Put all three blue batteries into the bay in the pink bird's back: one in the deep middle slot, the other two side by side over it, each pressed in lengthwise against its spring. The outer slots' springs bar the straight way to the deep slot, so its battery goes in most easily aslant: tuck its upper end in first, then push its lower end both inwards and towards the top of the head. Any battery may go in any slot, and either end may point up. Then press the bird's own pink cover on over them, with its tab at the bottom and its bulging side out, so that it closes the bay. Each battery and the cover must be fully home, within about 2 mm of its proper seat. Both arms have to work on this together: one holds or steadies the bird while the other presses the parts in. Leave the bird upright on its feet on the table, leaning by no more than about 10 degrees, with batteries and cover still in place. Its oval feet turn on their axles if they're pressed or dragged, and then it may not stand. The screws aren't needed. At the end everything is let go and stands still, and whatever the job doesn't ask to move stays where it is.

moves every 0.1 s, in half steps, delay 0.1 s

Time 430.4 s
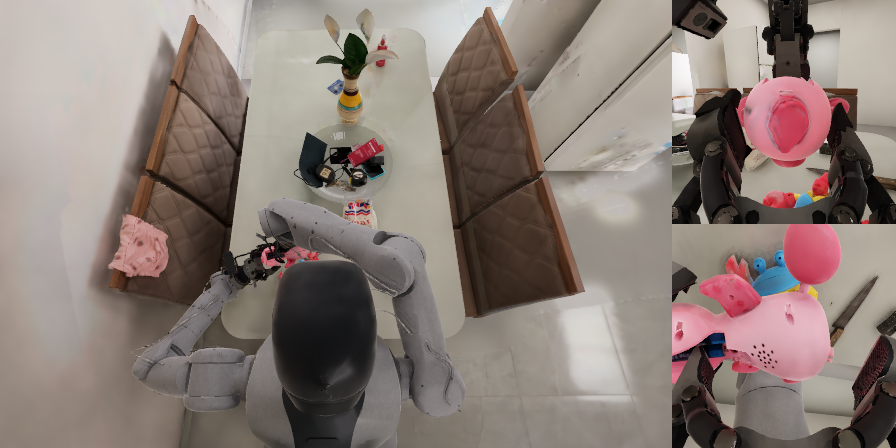C567 R466752332504600501594496533120e531667295 L450753326580448531536500407067e376747242

R529426514
R549436515502490502460
R563456508502482502460
R554474499500484500460
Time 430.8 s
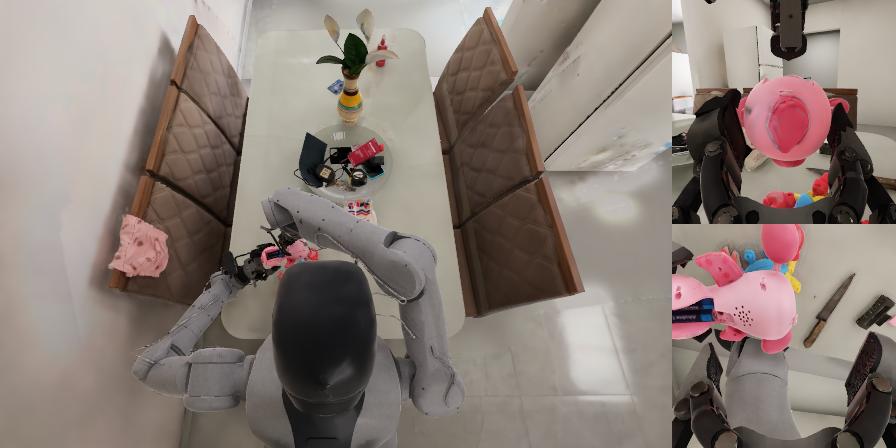C567 R475741334504600502591496541088e537661292 L450753326580448531537500407067e376747242

R556496495500484502460
R566514490498478502470
R565518488498480500485
R564526490498484500500
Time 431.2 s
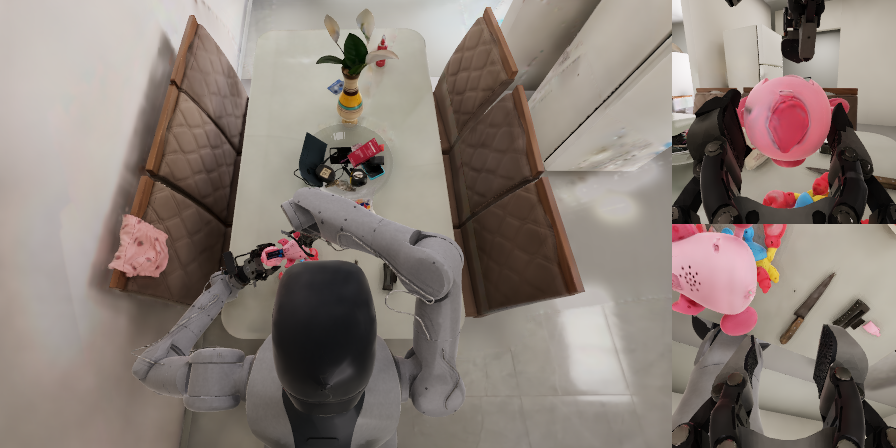C567 R486742333503600502584496554047e548657291 L450753326580448531537500407067e376747242

R564534490498484502500
R566540490498484502500
R546526491498490500500
R546526491498490500500
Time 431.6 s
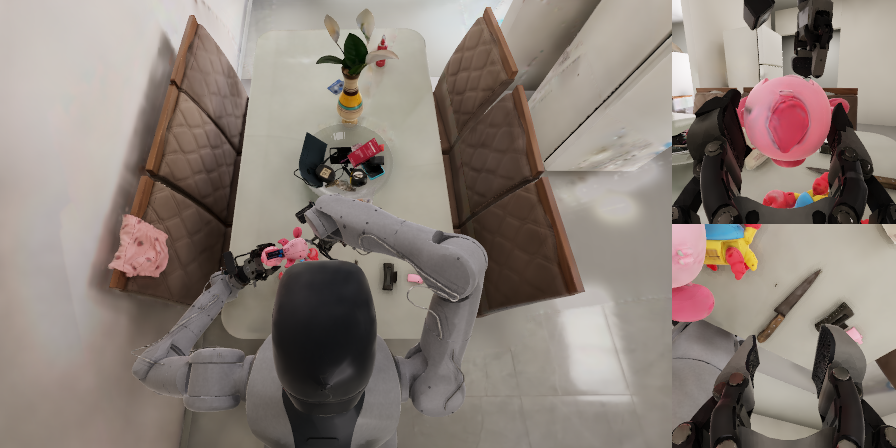C567 R497748332502600502578497562047e559658291 L450753326580448531537500407067e376747242

R554534491500484500500e556516505
R565540488498484500500e566520504
R541528488496490502500
R543528489498490502500
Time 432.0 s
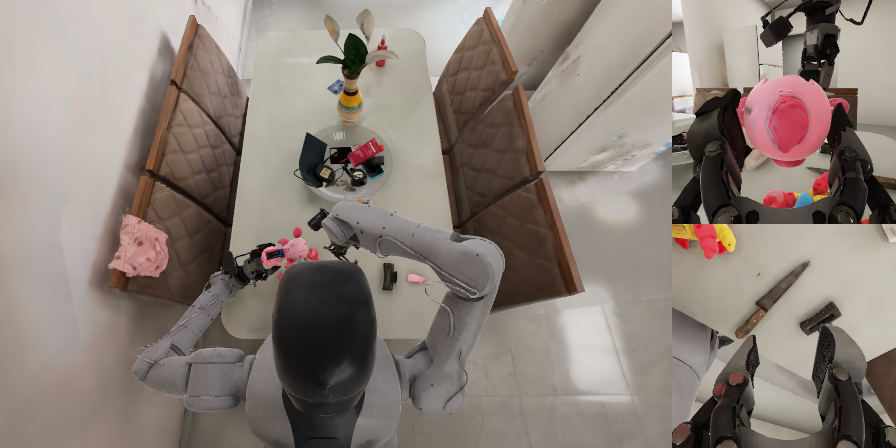C567 R507754330502600502571497570047e569660291 L450753326580448531537500407067e376747242

R554536491500484502500
R565542488498484500500
R545526489498490500500
R543526489498490500500e546520495
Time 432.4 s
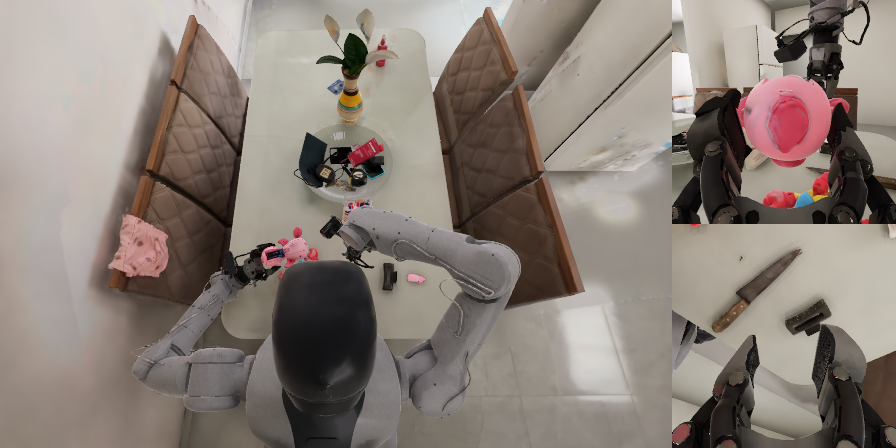C567 R518761329501600502563498577047e577662290 L450753326580448531537500407067e376747242

R554534491500486502500e554526493
R561542484496484502500
R543528487496490502500
R543528489498490502500
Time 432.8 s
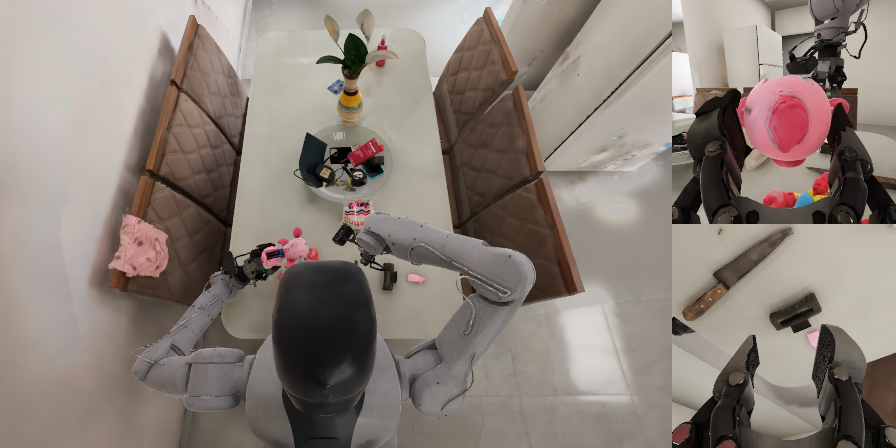C567 R528767328500600502555498583047e585666288 L450753326580448531537500407067e376747242

R553536489500486502500
R563542486498486500500
R541526490498490500500e539526490
R541526490498490502500e541530488
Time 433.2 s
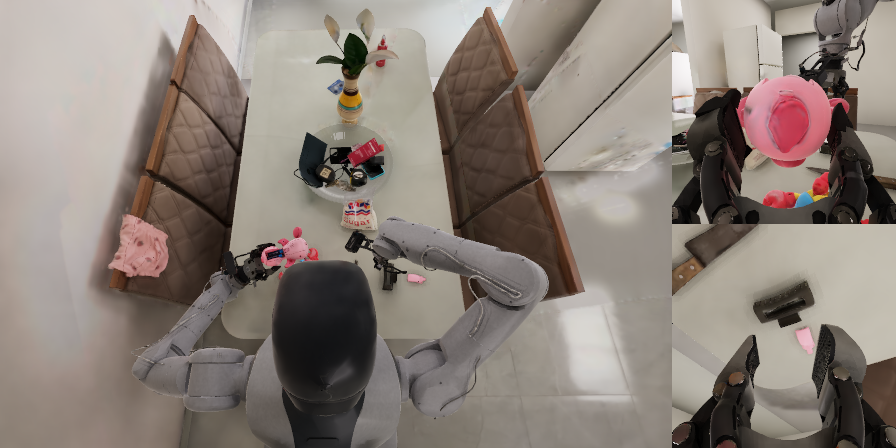C567 R538773327500600503546497589047e593669286 L450753326580448531537500407067e376747242

R549536487498484502500
R561542484496486502500
R541530486496492502500
R543528487498492502500
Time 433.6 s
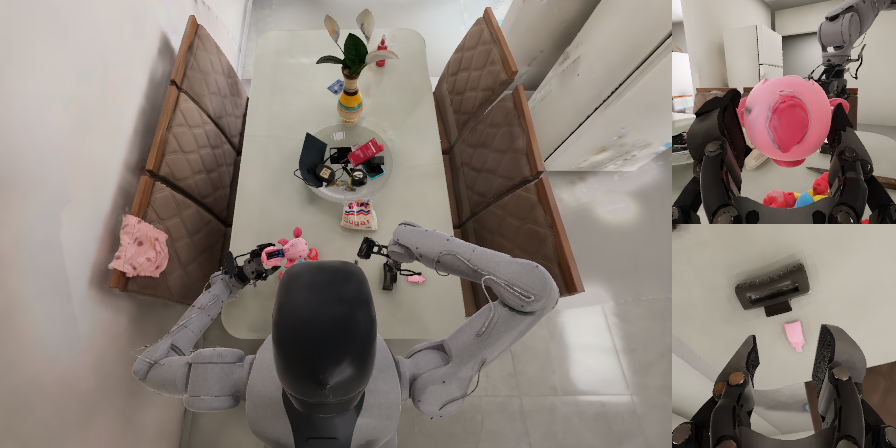C567 R548780325499600502537499593047e600674282 L450753326580448531537500407067e376747242

R551534489500484502500
R561540486498484500500e546540471
R539528488498492500500e535534480
R537530488498492502500
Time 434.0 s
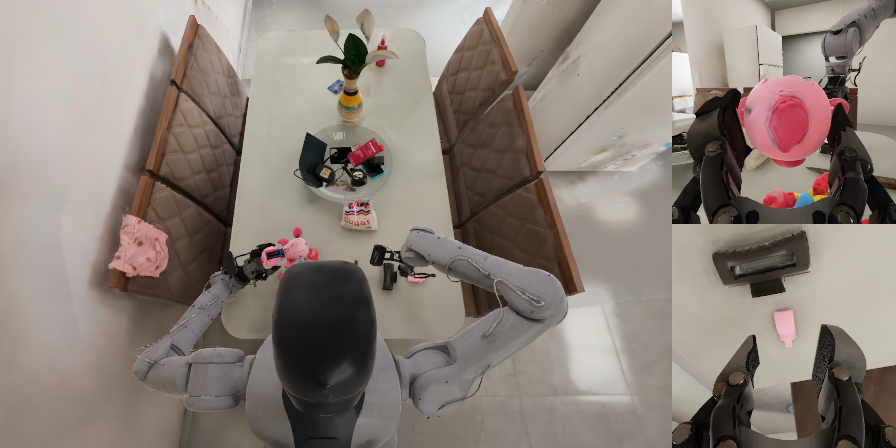C567 R558786324499600502527499596047e607679278 L450753326580448531537500407067e376747242

R546530491498488502500
R547532489498490502500
R538526494500492502500
R528520492498494502500
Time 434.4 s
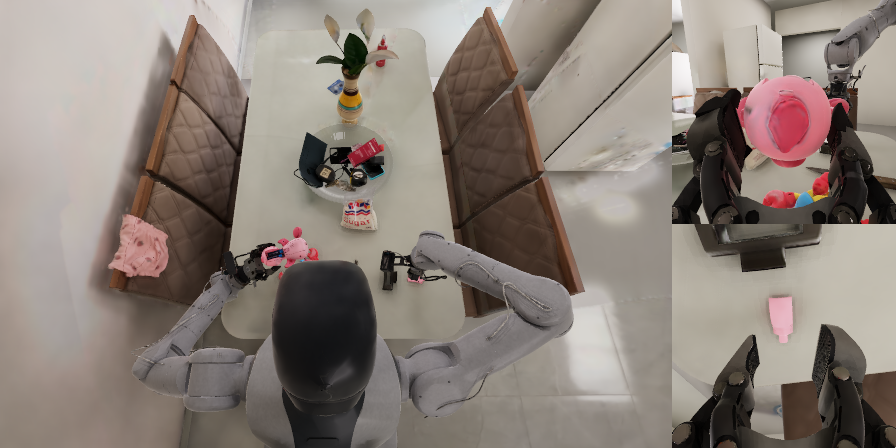C567 R566792323498600502518499598047e611683274 L450753326580448531537500407067e376747242

R516510495
R512510497
R514510497500498500500
R516512495500496500500
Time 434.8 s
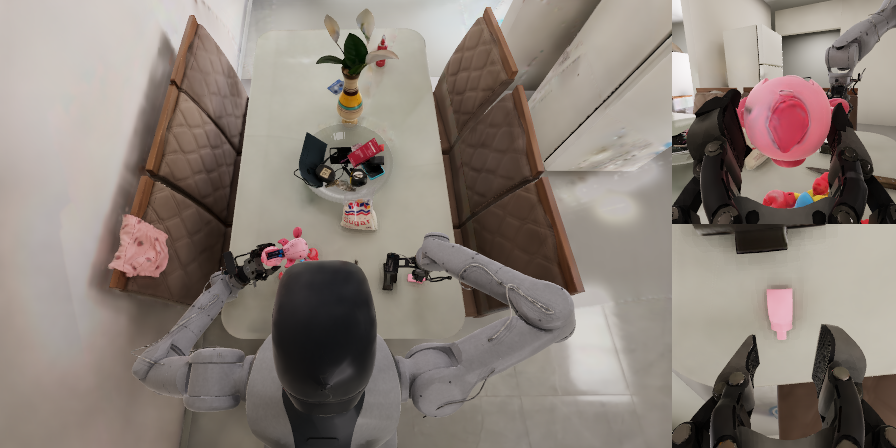C567 R569793322497600501516499599047e613685272 L450753326580448531537500407067e376747242

R512510495
R512508497498498502500
R512508497
R512508497500498500500
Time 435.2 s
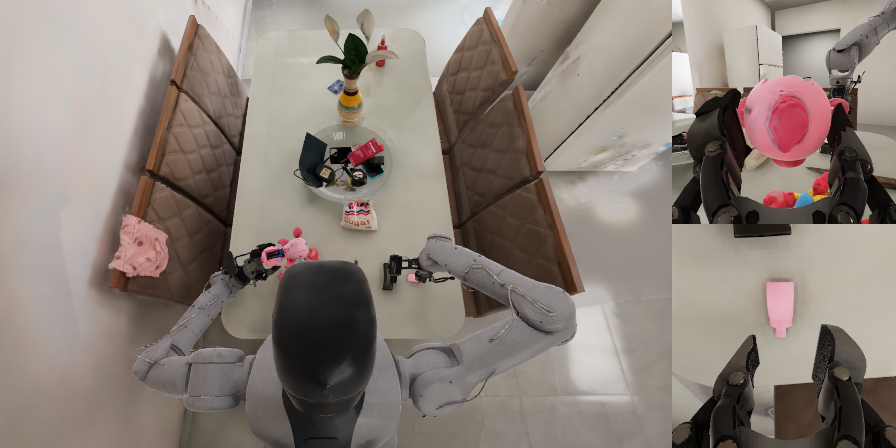C567 R572795322497600501513500599047e614686271 L450753326580448531537500407067e376747242

R510508495e510514491
R504506496e508512494
hold
hold
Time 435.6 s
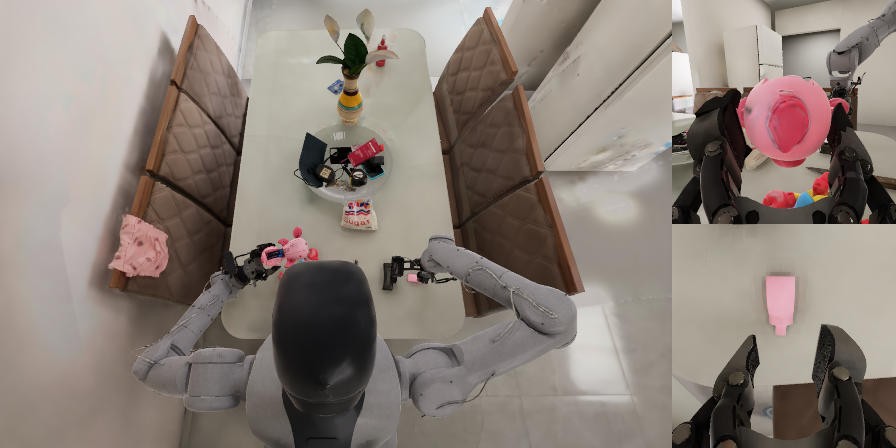C567 R573796321497600501513500599047e615688270 L450753326580448531537500407067e376747242

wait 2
R500508498
R498516498
R496532496500502500500
R494544494
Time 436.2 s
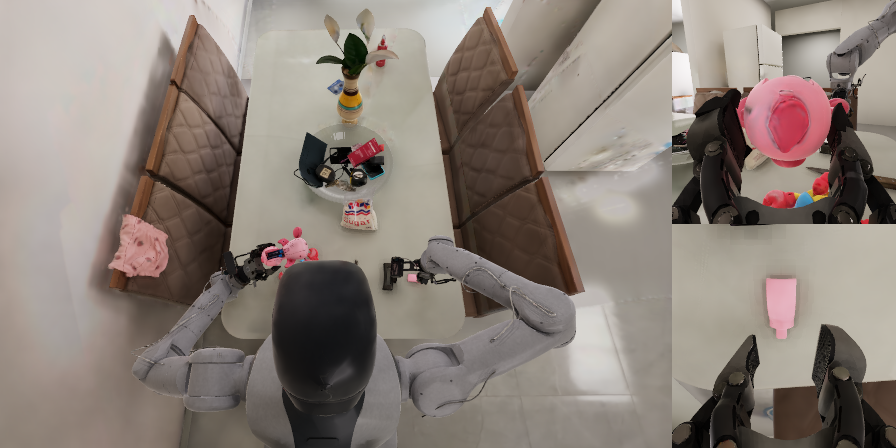C567 R573799322497600502514499599047e614689272 L450753326580448531537500407067e376747242

R496546492498502500500
R496542494
R498532498
R498524496
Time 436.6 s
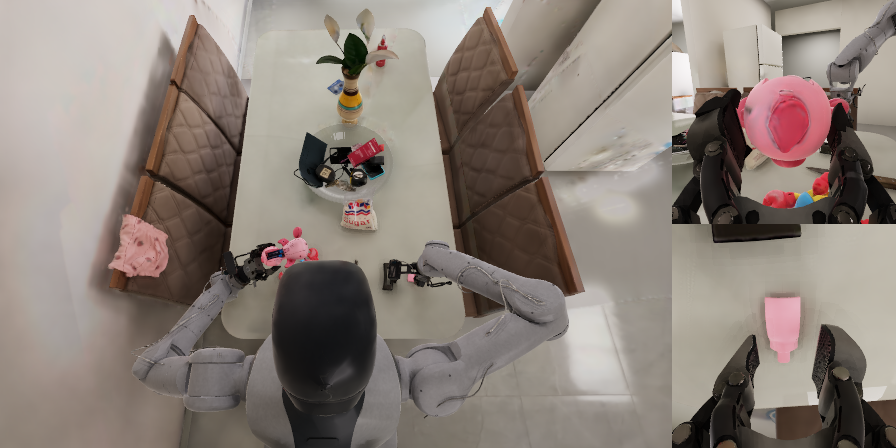C567 R572807321497600501515500599047e613691275 L450753326580448531537500407067e376747242

R498516500
R498510500
R498504500500500500460
R498502500500500500460
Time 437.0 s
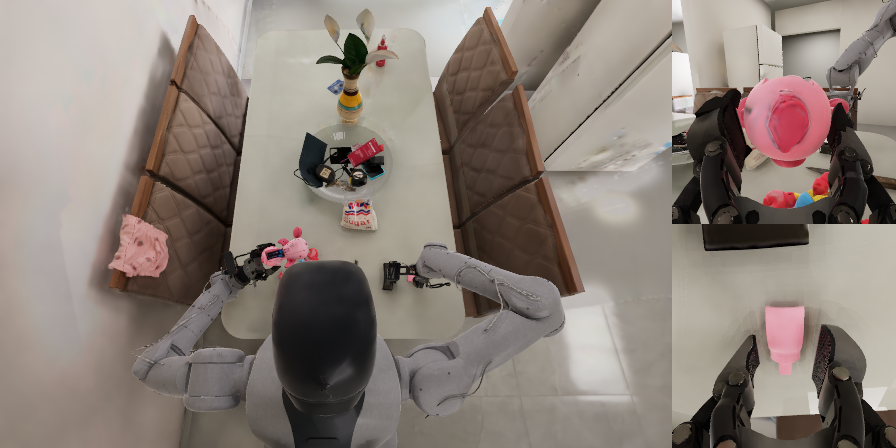C567 R572810320497600501515500599034e612692277 L450753326580448531537500407067e376747242

R498500502500500500467
R498500500500500500475
R500500500500500500475e504506496
R498500500500500500475
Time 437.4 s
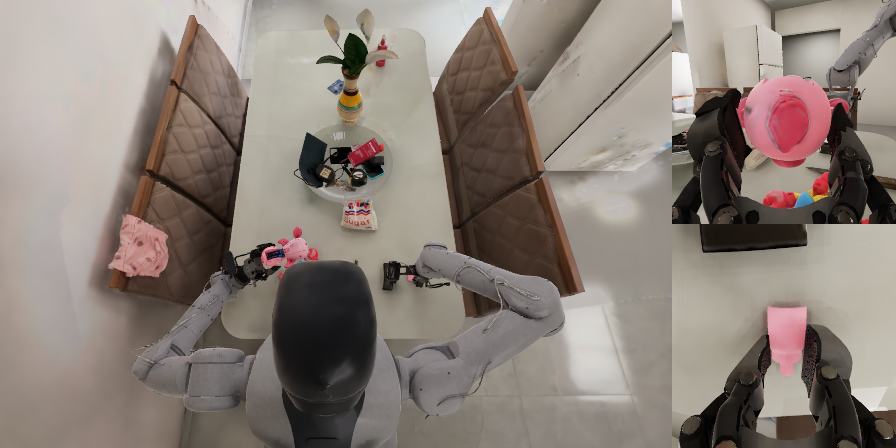C567 R572810321497600501515500599026e612692277 L450753326580448531537500407067e376747242

R498488498
R500474500
R488448497
R474430496500498502490
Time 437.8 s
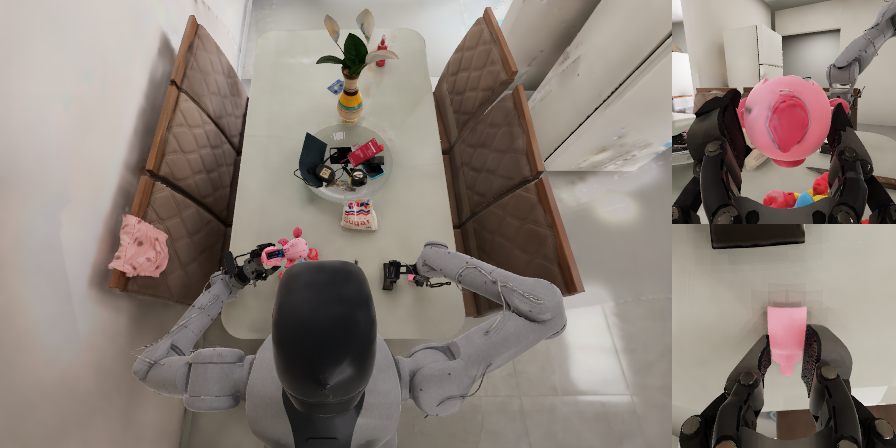C567 R571805320498600500515500599026e613691275 L450753326580448531537500407067e376747242

R446420493502494504490
R427416490502492506490e501480488
R415416487502490506490e494478498
R413418487502490506490
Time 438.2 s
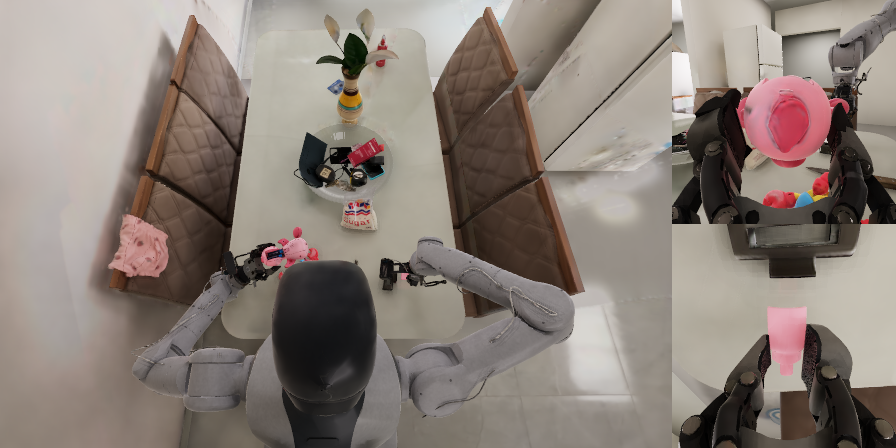C567 R558789317494600499512501599026e613685273 L450753326580448531537500407067e376747242

R413418487502490504490
R415416487504490504490
R415416487504490502490e473466518
R415418487502490502490e469466520
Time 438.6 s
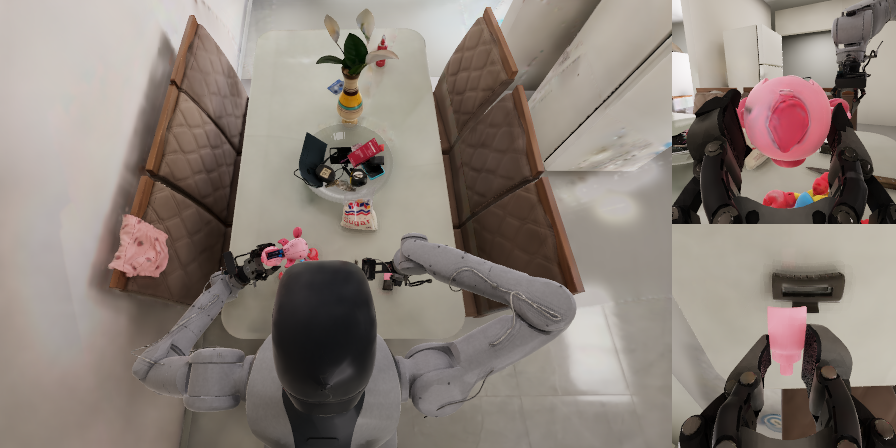C567 R541772314491600499507501600026e608678275 L450753326580448531537500407067e376747242

R413420485502488504490
R415420485504490504490
R415418485504490504490
R417418487502490504490
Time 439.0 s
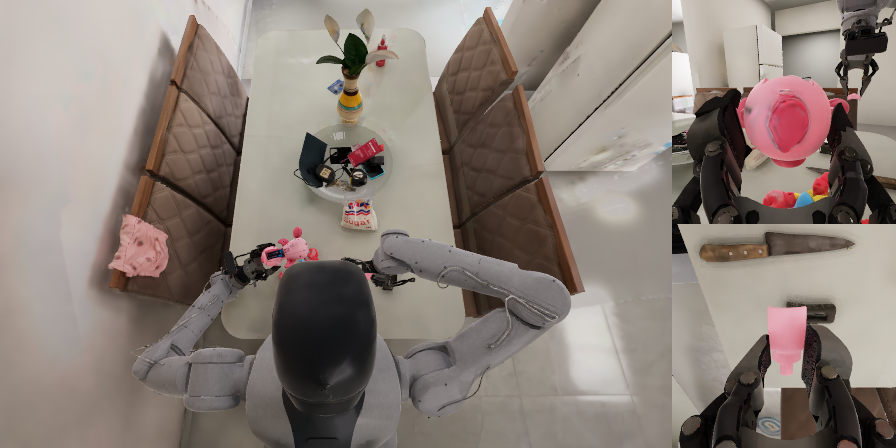C567 R523756309487599498502502600026e600670279 L450753326580448531537500407067e376747242

R417418489504490504490e451466519
R415418489504490504490e449468519
R413418485502490504490
R413420487502492504490
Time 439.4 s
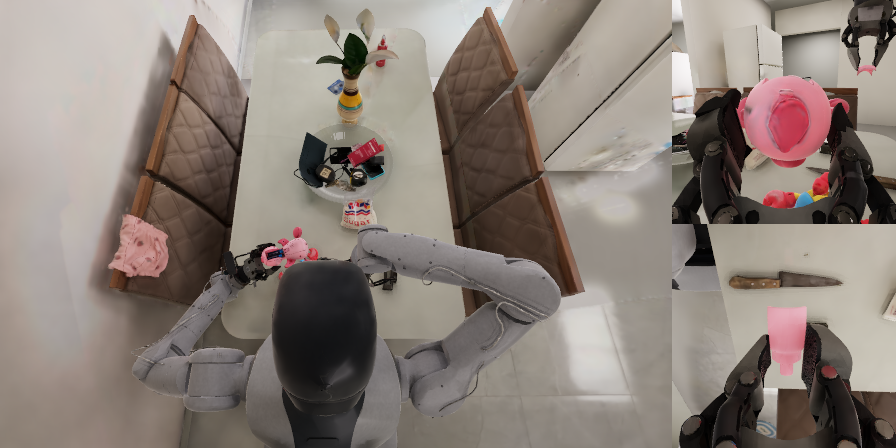C567 R506740306484599498496502600026e589662282 L450753326580448531537500407067e376747242

R413420487504492504490
R413420487504492504490
R420446501502490504490
R425472514500488506490
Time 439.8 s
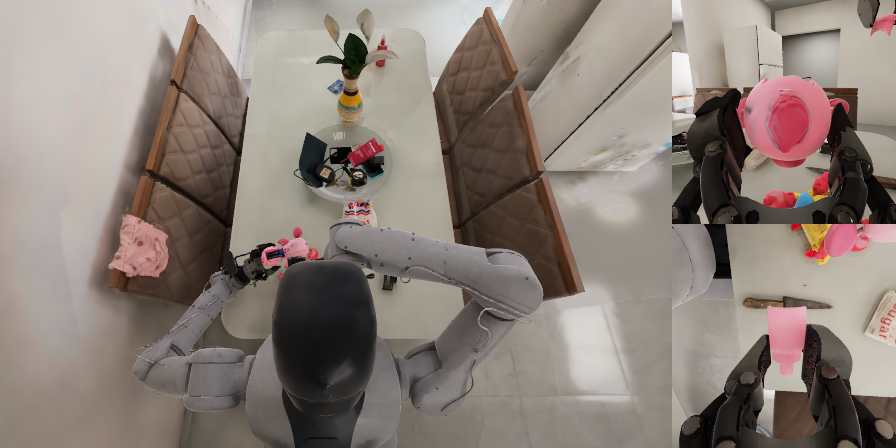C567 R489725304481598498491500600026e577656284 L450753326580448531537500407067e376747242

R445490513498490504490
R449506519498490506490
R446520531498490508490
R442528535498490506490
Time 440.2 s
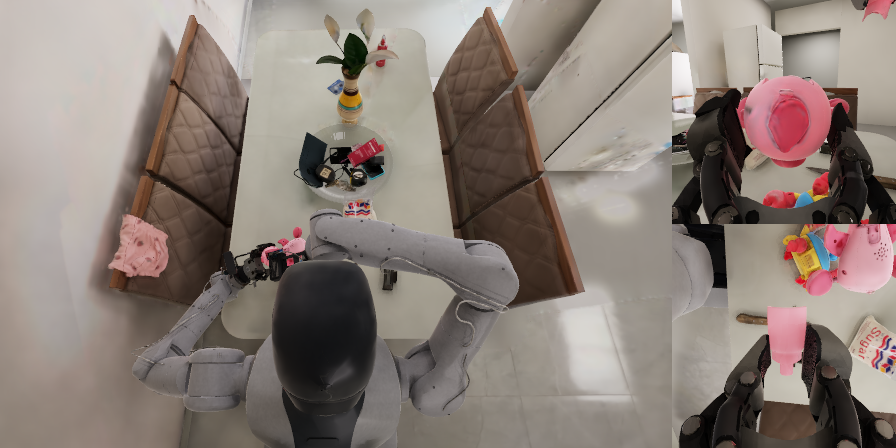C567 R478726309476597496484500599026e568656288 L450753326580448531537500407067e376747242

R463520522498492504490
R463520522498492504490
R454522535498490506490
R444530537496488506490
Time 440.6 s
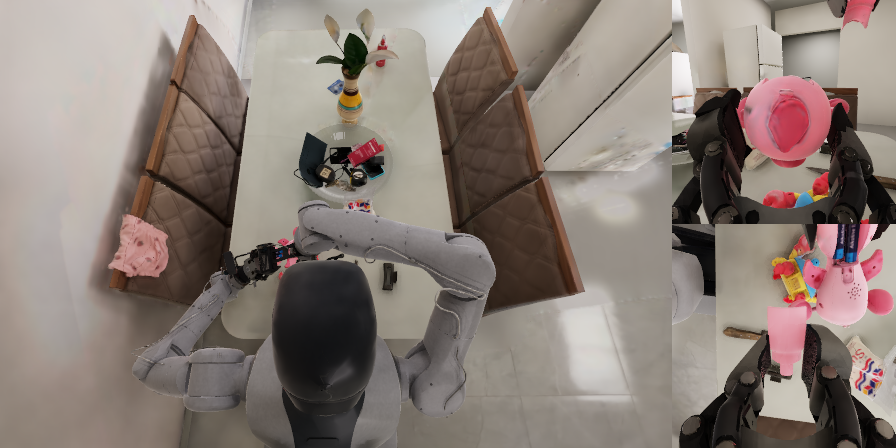C567 R469730315473596494477500597026e560661294 L450753326580448531537500407067e376747242

R461522524496492504490
R465520522498494504490
R463518526500492506490
R463520522498494504490
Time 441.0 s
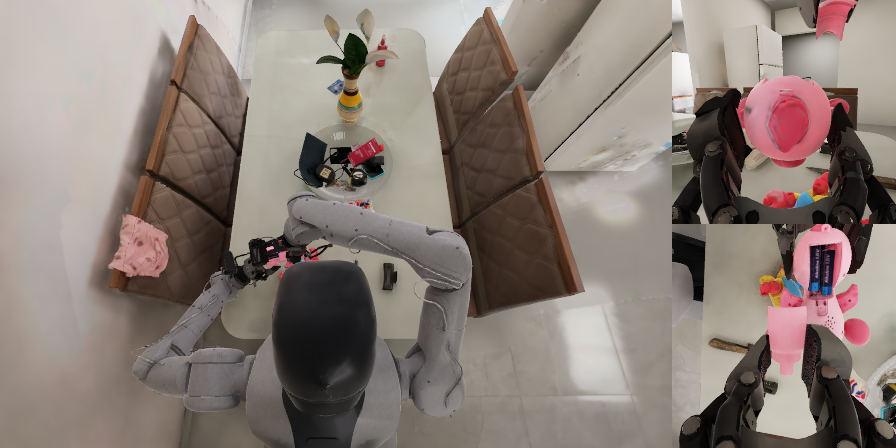C567 R461734321470595491471499596026e553666298 L450753326580448531537500407067e376747242

R471518518498494502490
R475514515498494502490e481530517
R483508511e489526515
R484506507498498504490
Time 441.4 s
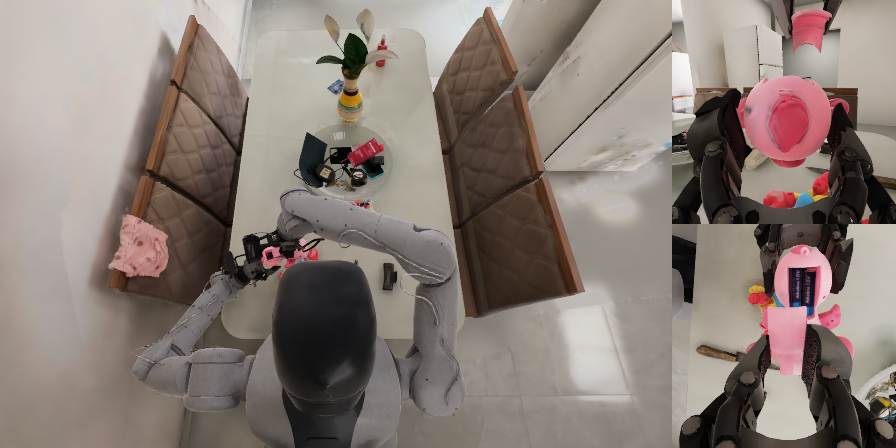C567 R456737324469594489469500595026e548670301 L450753326580448531537500407067e376747242

R488504507
R488504507498498502490
R488504507
R490506507500496502490
